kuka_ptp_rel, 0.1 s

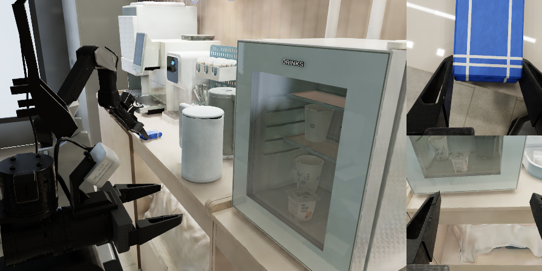R joints 1 5 0 1 3 2, 132 -322 240, 100 6 -5, 6 -100 -8, 78. L joints 42 141 -51 -34 -16 20, 367 592 19, 61 17 -77, 28 -96 1, 52. Camera -4 -720 494, 43 84 -33, 89 -45 1

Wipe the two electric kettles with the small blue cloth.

R: PTP_REL {A1 0.33, A2 5.96, A3 -0.18, A4 -3.49, A5 4.36, A6 -1.78}
R: GRIP(75.6)
L: PTP_REL {A1 -0.07, A2 -1.38, A3 -0.23, A4 2.80, A5 -1.59, A6 2.64}
L: GRIP(11.2)
